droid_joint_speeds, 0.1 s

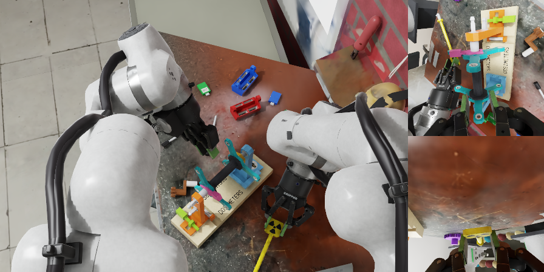R joints -13 19 1 -133 24 114 12, 365 -217 59, -47 48 -75, -65 -76 -8, 39. L joints -25 27 6 -91 -30 98 -134, 529 -84 229, -41 -35 -84, 69 49 -53, 35. Camera 2 62 1208, 50 -13 -86, -25 -97 0

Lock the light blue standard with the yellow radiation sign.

[-0.08, -0.40, -0.04, -0.23, -0.15, 0.24, -0.47, 1.00, 0.00, 0.00, 0.00, 0.00, 0.00, 0.00, 0.00, 0.59]
